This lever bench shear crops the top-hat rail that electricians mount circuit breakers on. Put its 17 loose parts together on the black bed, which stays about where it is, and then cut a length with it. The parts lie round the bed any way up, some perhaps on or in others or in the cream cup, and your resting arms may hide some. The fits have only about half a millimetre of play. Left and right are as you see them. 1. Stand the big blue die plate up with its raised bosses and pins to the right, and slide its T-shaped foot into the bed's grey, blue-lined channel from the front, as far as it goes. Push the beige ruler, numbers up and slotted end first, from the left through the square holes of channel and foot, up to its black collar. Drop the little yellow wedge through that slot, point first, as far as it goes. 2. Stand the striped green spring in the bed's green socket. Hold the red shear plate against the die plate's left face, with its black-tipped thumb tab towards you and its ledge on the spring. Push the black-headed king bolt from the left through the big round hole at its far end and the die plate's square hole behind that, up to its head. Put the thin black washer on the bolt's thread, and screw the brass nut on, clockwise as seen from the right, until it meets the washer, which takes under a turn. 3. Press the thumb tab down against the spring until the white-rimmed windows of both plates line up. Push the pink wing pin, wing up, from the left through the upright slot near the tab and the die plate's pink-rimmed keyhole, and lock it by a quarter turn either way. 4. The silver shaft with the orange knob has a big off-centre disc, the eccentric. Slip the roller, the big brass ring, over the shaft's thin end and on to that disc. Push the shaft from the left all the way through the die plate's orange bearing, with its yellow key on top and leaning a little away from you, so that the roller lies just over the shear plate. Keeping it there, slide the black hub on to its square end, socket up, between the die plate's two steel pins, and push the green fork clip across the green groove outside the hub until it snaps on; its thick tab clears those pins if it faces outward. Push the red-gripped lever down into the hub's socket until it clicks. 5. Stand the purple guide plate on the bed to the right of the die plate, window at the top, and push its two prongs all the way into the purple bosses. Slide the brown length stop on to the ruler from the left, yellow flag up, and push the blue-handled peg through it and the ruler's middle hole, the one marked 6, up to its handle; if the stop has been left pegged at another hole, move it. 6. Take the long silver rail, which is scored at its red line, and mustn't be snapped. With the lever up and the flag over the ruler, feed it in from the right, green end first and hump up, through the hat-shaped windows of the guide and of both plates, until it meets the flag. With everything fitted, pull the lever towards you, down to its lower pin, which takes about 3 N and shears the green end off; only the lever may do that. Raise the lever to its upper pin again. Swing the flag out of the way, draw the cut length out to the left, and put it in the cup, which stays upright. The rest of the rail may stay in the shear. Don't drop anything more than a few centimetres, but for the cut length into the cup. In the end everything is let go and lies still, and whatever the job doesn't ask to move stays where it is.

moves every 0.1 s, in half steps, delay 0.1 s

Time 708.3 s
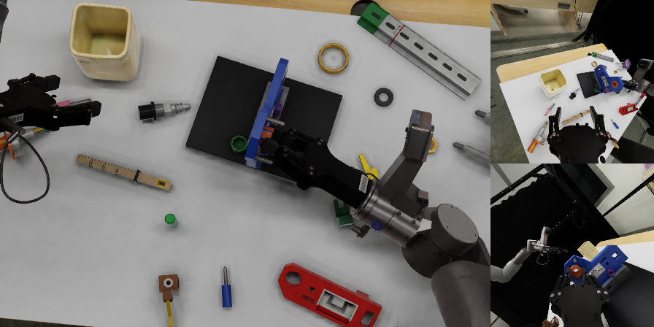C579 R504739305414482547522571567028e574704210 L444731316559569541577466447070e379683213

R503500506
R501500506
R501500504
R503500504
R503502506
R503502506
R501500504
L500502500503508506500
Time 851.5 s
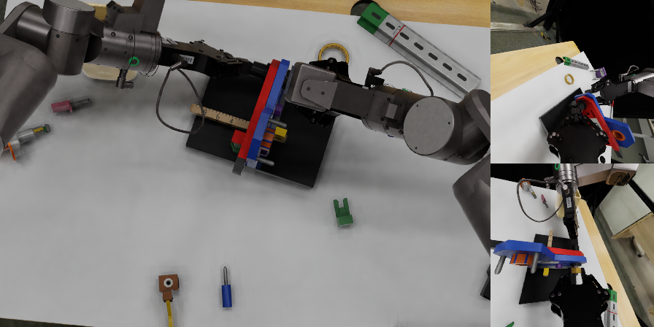C579 R514754327439570537531478593023e588692231 L499753334587550503543430443000e411682266

R500498502465500511500
R500498502465500513500
R500498502465500513500
R500498502463500511500
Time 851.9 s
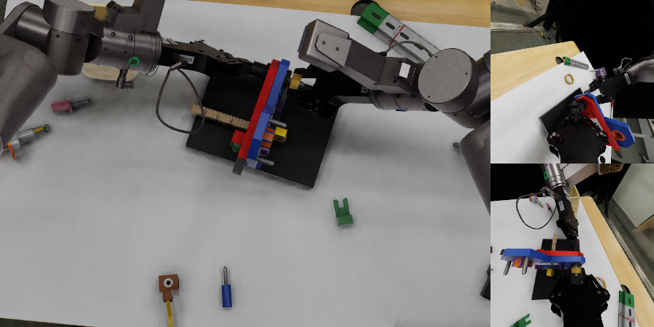C579 R514754327432571519531505595023e583689240 L499753334587550503543430443000e411682266

R500498502463500511500
R500496502465500511500
R500496502465502511500
R500498502479502507500
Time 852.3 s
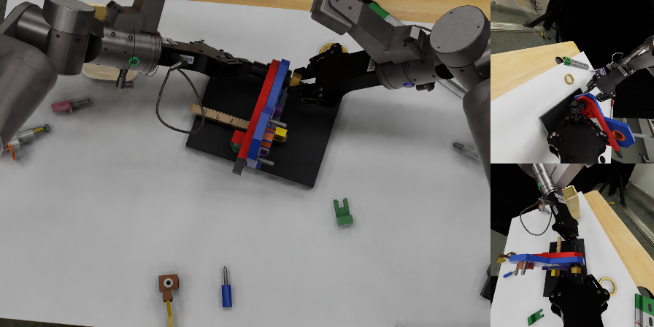C579 R513753326427568501530532590023e578686249 L499753334587550503543430443000e411682266

R501498504492500503500
hold
hold
hold
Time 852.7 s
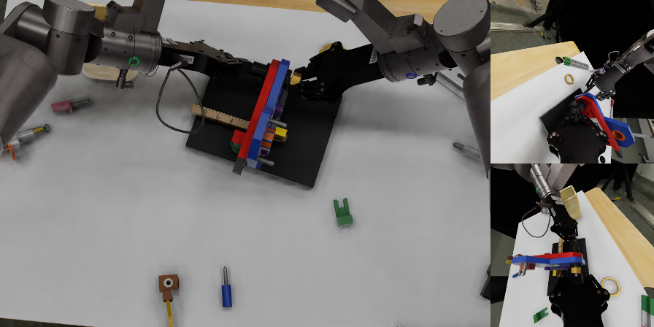C579 R514753327426567498530535589023e575684252 L499753334587550503543430443000e411682266

hold
R500498500500500500514
R500498500500500500514
R500500500500500500510
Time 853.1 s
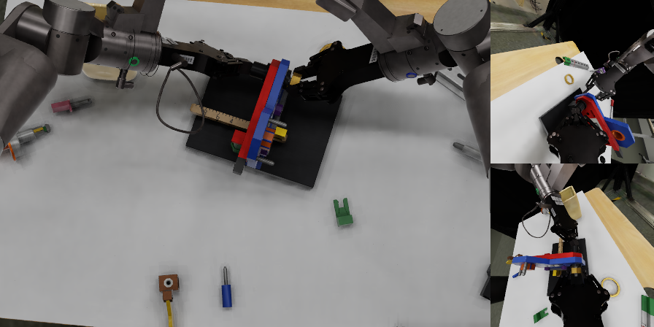C579 R513753327426567498529535589034e575684252 L499753334587550503543430443000e411682266

hold
hold
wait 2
R500502500516502496500
R500502502529502490500
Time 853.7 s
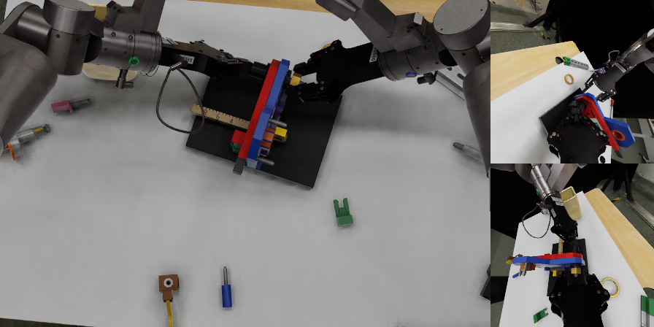C579 R513753328427568502531530590035e577685250 L499753334587550503543430443000e411682266

R501504492533500487500
R501504492535500487500
R501504492535500489500
R501504494533498489500
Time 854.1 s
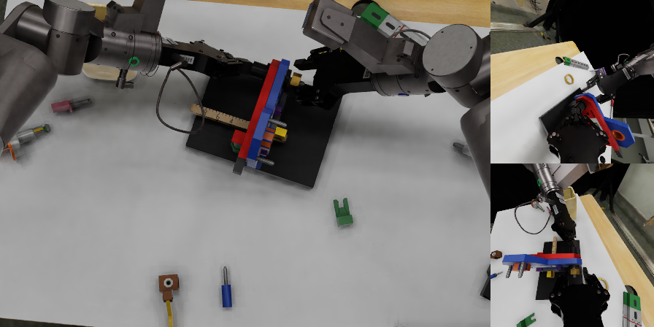C579 R513753328433571521533503594035e583689240 L499753334587550503543430443000e411682266

R501504494533498487500
R499502494535500487500
R499504494535500487500
R501504492533498489500
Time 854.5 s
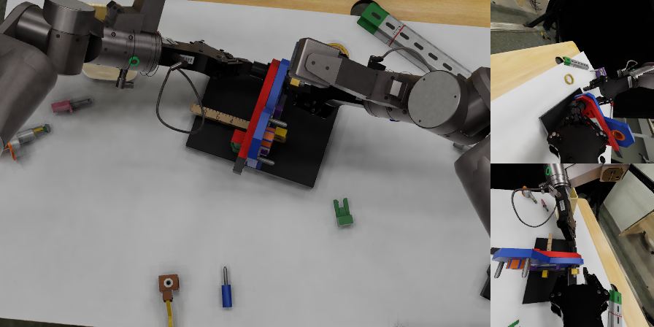C579 R514753329440570539532476592036e588692231 L499753334587550503543430443000e411682266

R501504494533498489500
R501504494533500487500
R499504494535500487500
R499504494535500487500
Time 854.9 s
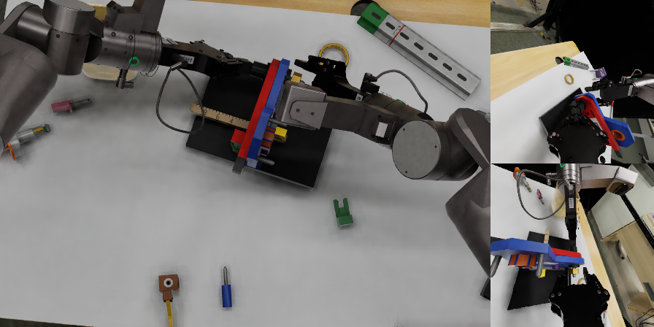C579 R514753329445562556528451582036e590693224 L499753334587550503543430443000e411682266

R501504494533500489500
R499502494533500489500
R499504494533500487500
R499504494533498487500
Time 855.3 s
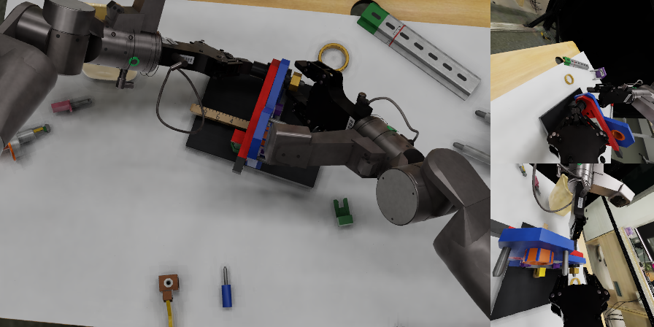C579 R514753329451551571523429567036e590694219 L499753334587550503543430443000e411682266

R499504496533498489500
R499504496535500489500
R497504496535500489500
R495504495533500489500
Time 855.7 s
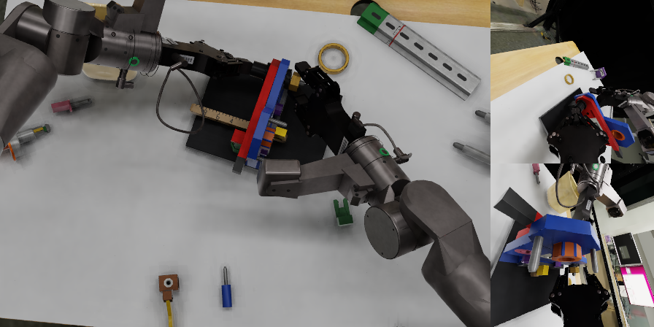C579 R515753329454534582516412546036e589696216 L499753334587550503543430443000e411682266

R497504496533500487500
R497504496533500487500
R497504496533500489500
R497504496533500489500
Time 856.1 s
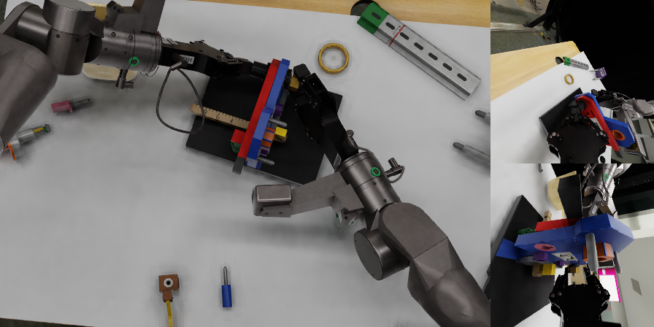C579 R514752329456516589507403522036e584698216 L499753334587550503543430443000e411682266

R498504498533500487500
R498504498533500487500
R498504500519500493495
R496506501504500497495
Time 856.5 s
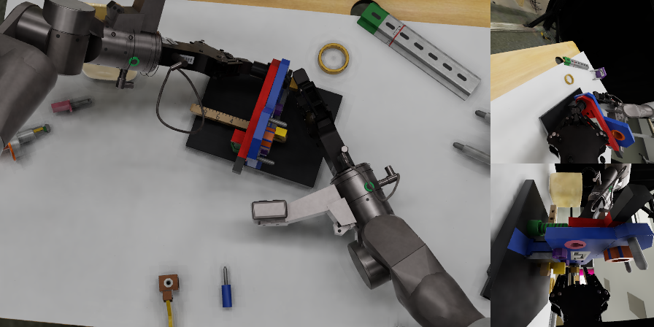C579 R515753329457501590500400502035e579701218 L499753334587550503543430443000e411682266

R496498501502500500490
R496498499500500500490
R496498499500498500490
R498498498500498500490
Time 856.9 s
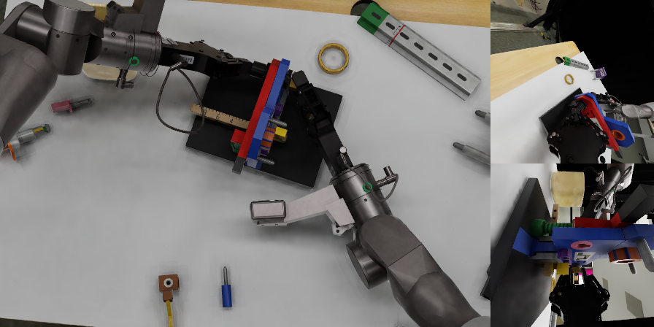C579 R515753329457502591500400502026e578701218 L499753334587550503543430443000e411682266

R498498498502500500495
R498498498502500500495
R496498499500500500495
R496498499500498500505
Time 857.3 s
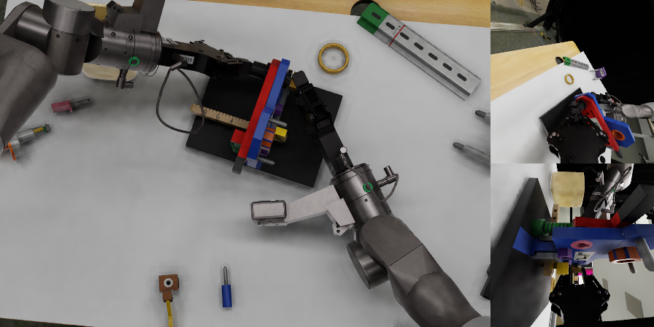C579 R515753329458501591500400501026e579701218 L499753334587550503543430443000e411682266

hold
hold
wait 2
R498500498487500506500
R498500498471500510500
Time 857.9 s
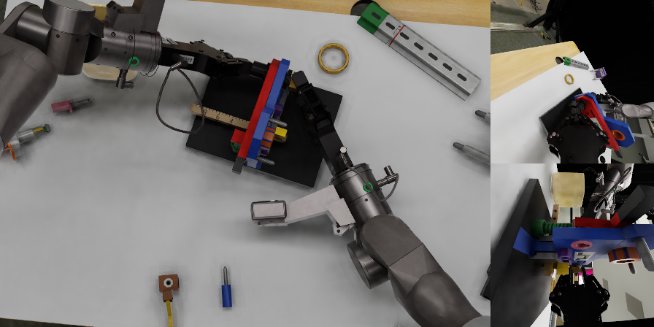C579 R515753329457504590501400505026e580700218 L499753334587550503543430443000e411682266

R498498498465500513500
R498496498465500513500
R498496498465500513500
R498496498467500513500
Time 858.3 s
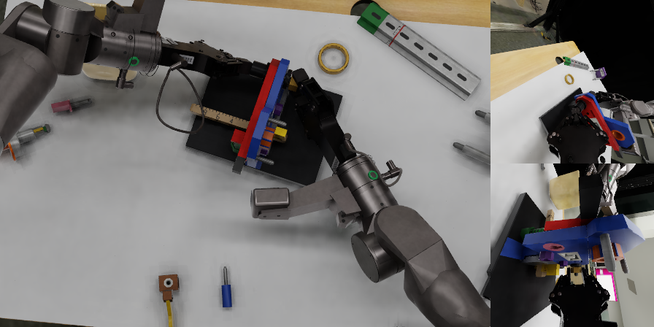C579 R514754329456524587510406531026e586698216 L499753334587550503543430443000e411682266

R498496498467500513500
R498496498465498513500
R498496500465498511500
R498496500467500511500
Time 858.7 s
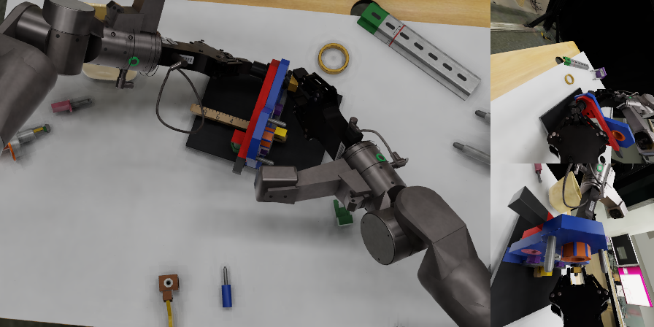C579 R514754328453542578518418555026e589696217 L499753334587550503543430443000e411682266

R498496500467500513500
R498496500465500513500
R498496502465500511500
R498496502467500511500
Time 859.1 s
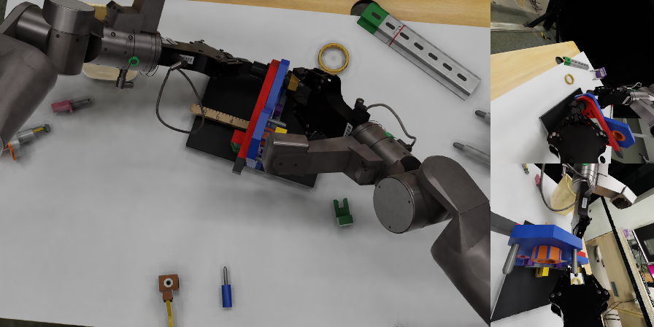C579 R514754328449556565524437573026e590694220 L499753334587550503543430443000e411682266

R498496502467500513500
R498496502465500513500
R498496502465500513500
R498496502465500513500
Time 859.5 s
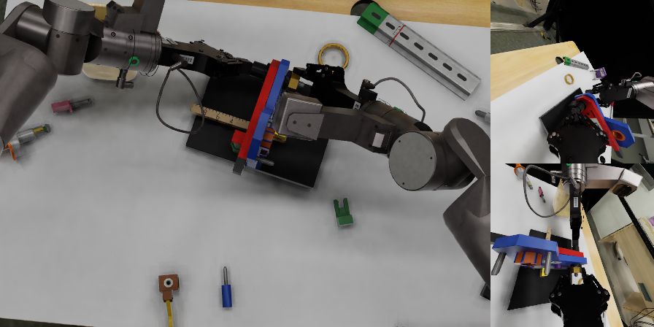C579 R514754327443566550529459587026e589693226 L499753334587550503543430443000e411682266

R498496502465500511500
R498496502465500511500
R498496502465502513500
R498496502465502513500
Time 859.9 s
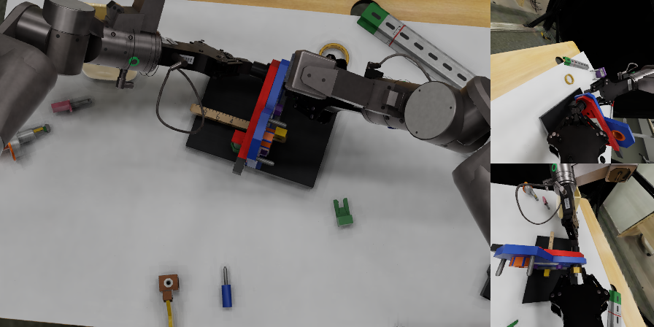C579 R513754327438571532531486594026e587691233 L499753334587550503543430443000e411682266

R498496502465500513500
R498496502465500513500
R498496502465500513500
R498496502465500513500
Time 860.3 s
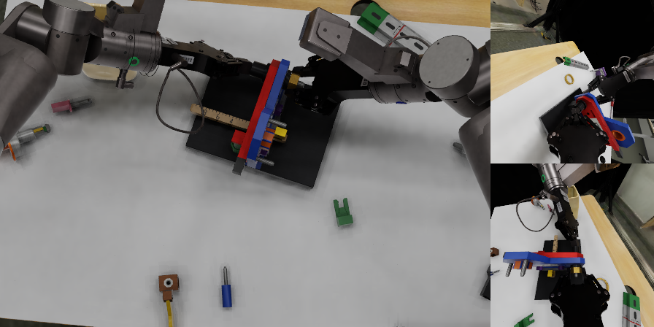C579 R513754327431571514531512594026e581688242 L499753334587550503543430443000e411682266

R498496502463502511500
R498496502463502511500
R498496502479500507500
R499496504494500503500
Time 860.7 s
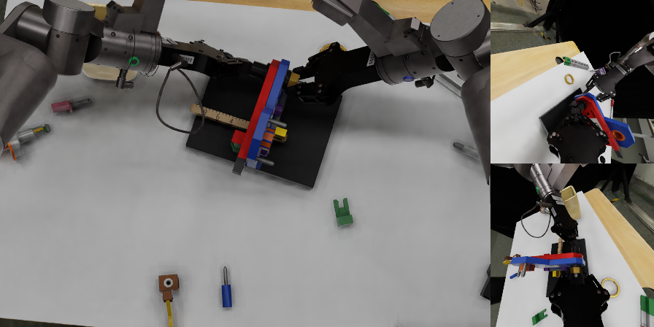C579 R513753327426568499530535589026e576685251 L499753334587550503543430443000e411682266

R498496502
R498496500
R498496500
R496496501
R496496501
R498496500
R498496500
R498496500
R498496500
R496496501
R498496500
R498498500
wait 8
R498498500500500500514
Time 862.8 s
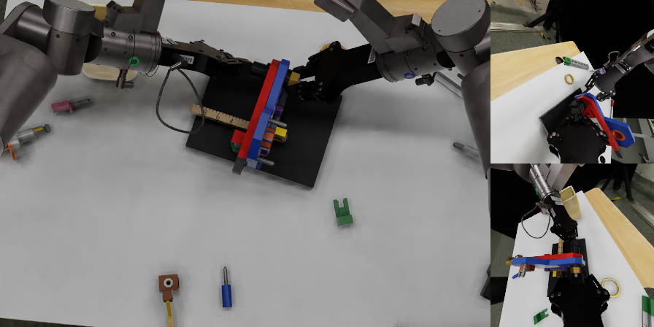C579 R513753327426567498530535589026e575684252 L499753334587550503543430443000e411682266

R498498500500500500511
R500500500500500500507
R502504500
R502504500
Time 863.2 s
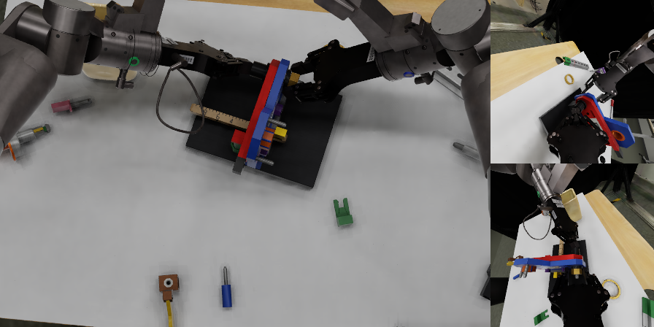C579 R512752327425566499530535589036e575685251 L499753334587550503543430443000e411682266

R504506499
R504506499515500492500
R504506501529502488500
R505508493533500487500
R505508491535498487500
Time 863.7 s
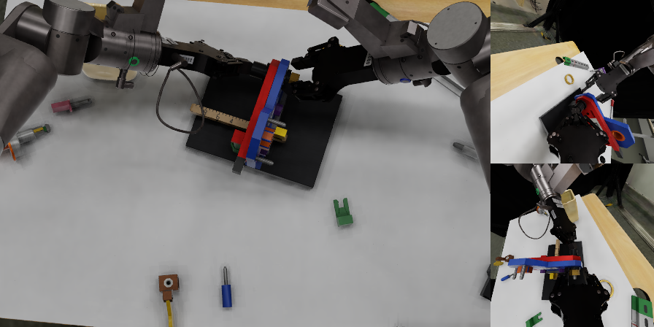C579 R512752329430570511532517593036e580687245 L499753334587550503543430443000e411682266

R505508491535498487500
R505508491532500485500
R505508491532500485500
R503508492535500487500
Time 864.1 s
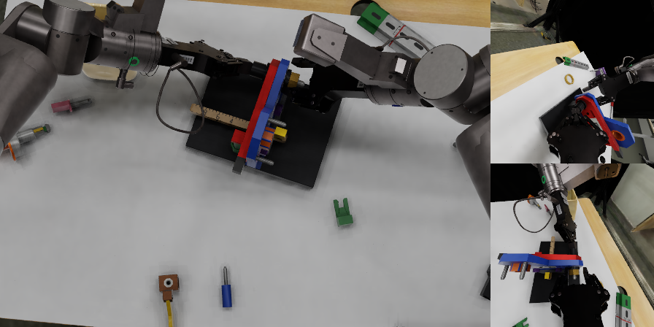C579 R513752329436571529532490594036e585691236 L499753334587550503543430443000e411682266

R503508492535500487500
R505508491533500487500
R505508493533500487500
R503508493534500485500
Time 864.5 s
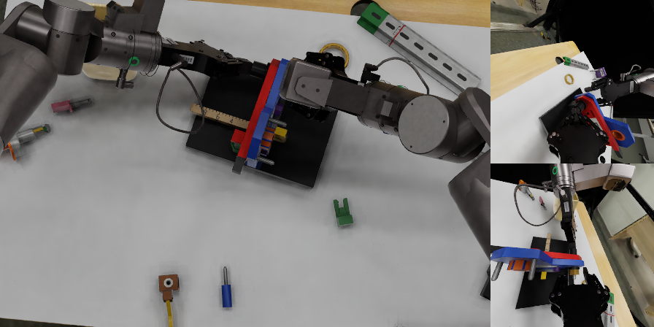C579 R513752329442566548531464588036e589692228 L499753334587550503543430443000e411682266

R503508493534500485500
R503508493533500487500
R505508495533500487500
R505506495535500487500
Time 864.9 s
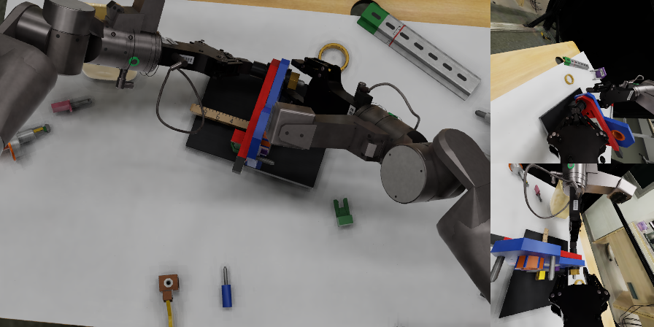C579 R513753329448557564526440575036e590694222 L499753334587550503543430443000e411682266

R503506495535500487500
R503506495532500485500
R503506495533500487500
R503506495535500487500
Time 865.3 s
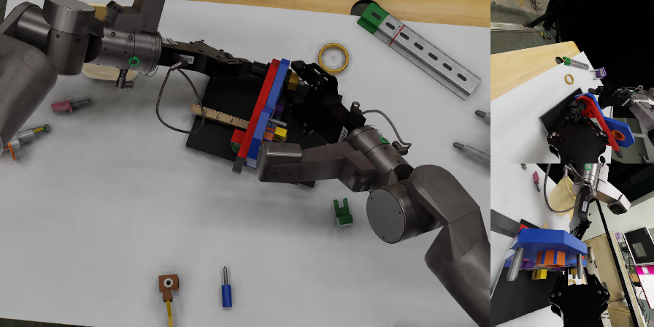C579 R513752329452543577520420557036e590695218 L499753334587550503543430443000e411682266

R504506497535500487500
R502506498533500487500
R500506498533500487500
R499504496535500487500
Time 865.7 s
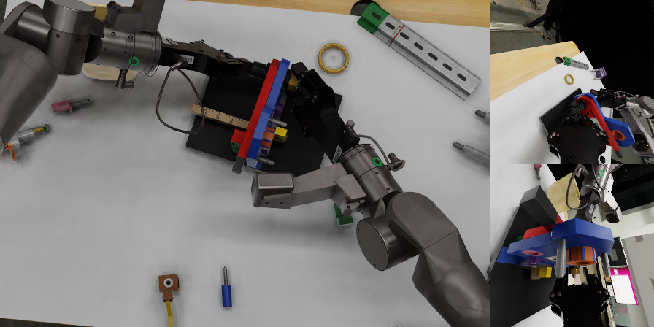C579 R513752329455526585512407535036e587697216 L499753334587550503543430443000e411682266

R499504496535500487500
R500506498535500487500
R500506498535500487500
R500504498533500487500
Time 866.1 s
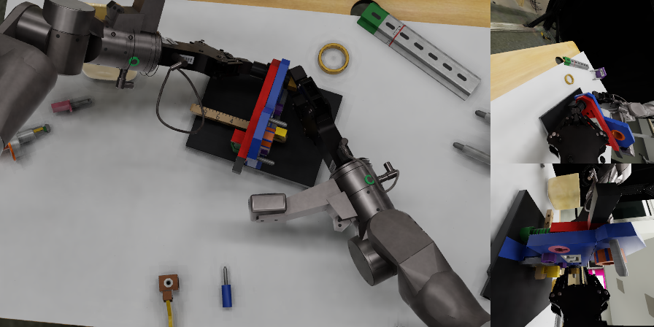C579 R514752329457507590503400509036e582700217 L499753334587550503543430443000e411682266

R498504498519500491495
R498506498504500497495
R498502498500498500490
R497502496500498498490
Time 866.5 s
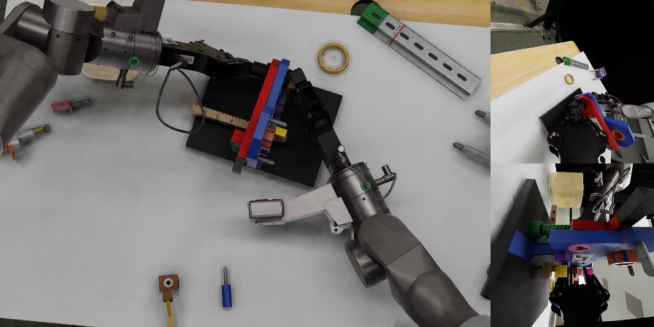C579 R514752329457501590501400501030e578701219 L499753334587550503543430443000e411682266

R500500498502500498490
R498498498502500500490
R498498498502500500490
R498498498502500500495
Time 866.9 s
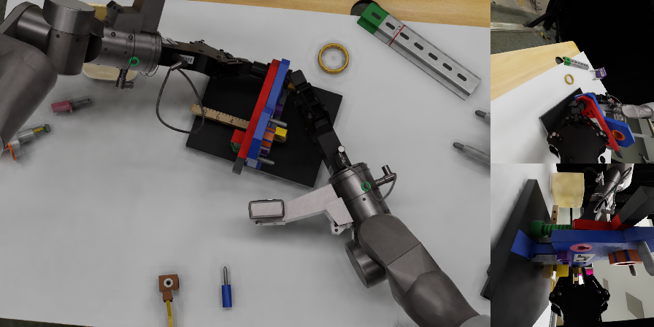C579 R514753329457501590500400502026e578701219 L499753334587550503543430443000e411682266

R497498496502498500495
R497498496502498500495
R498498498502500500505
hold
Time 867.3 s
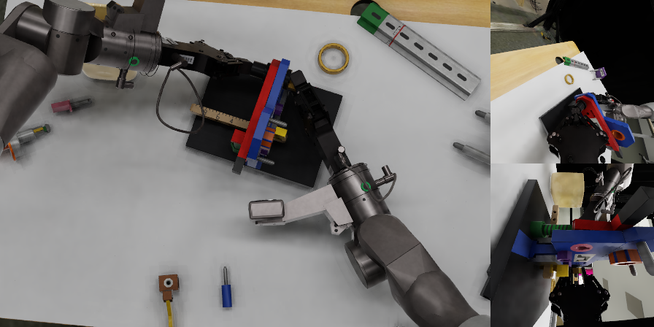C579 R514753329457501591500400501026e578701218 L499753334587550503543430443000e411682266

hold
R497498496
R497498496
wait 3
R498498498484498504500
R498500498469498510500
R498498498465498513500
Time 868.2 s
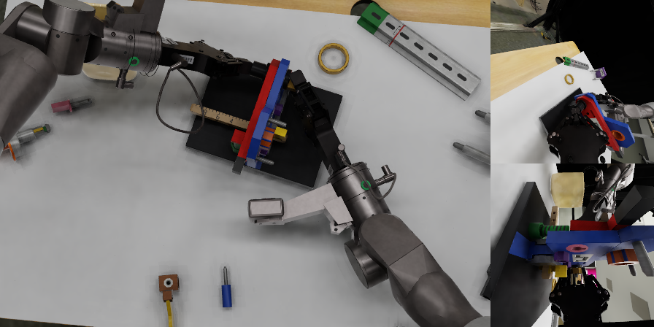C579 R514753329457510590503401512026e581700218 L499753334587550503543430443000e411682266

R498498498467500511500
R498496498467500511500
R498496498465498513500
R498496498465498513500
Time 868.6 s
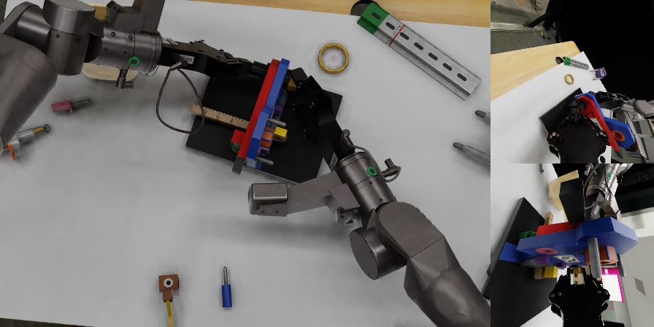C579 R514754329456529585512408537026e586697216 L499753334587550503543430443000e411682266

R498496498467498513500
R498496500467498513500
R498496500465498511500
R498496500465500511500
